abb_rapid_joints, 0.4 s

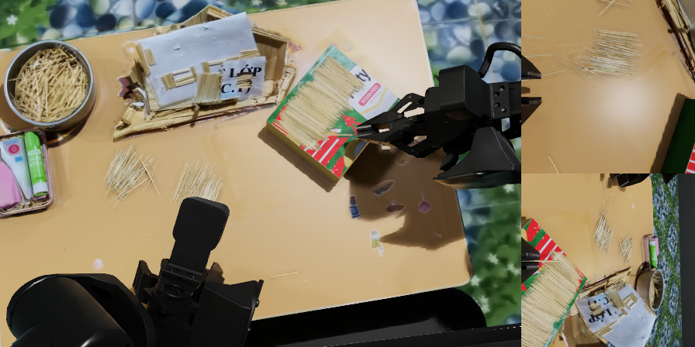R joints -6 -30 32 -58 -6 -22 56, 360 -142 83, 13 84 -52, 99 -15 0, 0. L joints 3 39 -54 -112 62 46 44, 224 90 47, 34 -17 -93, -45 -89 0, 16. Camera 154 28 1013, 19 -3 -98, -16 -99 0
T_ROB_R: MoveAbsJ [-5.9,-29.6,32.2,-58.4,-5.6,-22.4,56.3], vmax, fine, tool0;
T_ROB_R: g_MoveTo 0.0;
T_ROB_L: MoveAbsJ [3.2,39.3,-53.6,-112.3,61.7,45.9,44.3], vmax, fine, tool0;
T_ROB_L: g_MoveTo 15.8;

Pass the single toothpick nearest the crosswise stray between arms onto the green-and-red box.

T_ROB_R: MoveAbsJ [-4.9,-29.3,30.5,-58.0,-6.6,-21.0,53.2], vmax, fine, tool0;
T_ROB_L: MoveAbsJ [7.3,37.5,-51.0,-110.1,62.9,40.7,48.3], vmax, fine, tool0;
T_ROB_L: g_MoveTo 17.0;
